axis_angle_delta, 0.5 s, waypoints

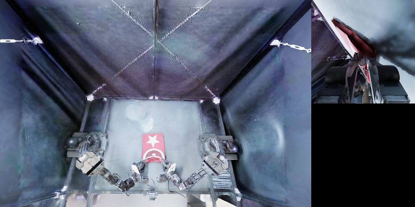R -108 -74 32, 71 56 -44, -62 18 -77, 11. L -117 59 38, 70 -55 -45, 63 20 75, 10. Camera -172 5 1140, 44 -2 -90, 1 -100 3

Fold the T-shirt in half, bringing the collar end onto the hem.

right position: -0.6 0.2 0.2; rotation: 0.61 0.64 0.47 1.1; gripper: 0.0
left position: 0.4 -0.2 0.0; rotation: -0.53 -0.83 0.19 0.7; gripper: 0.0
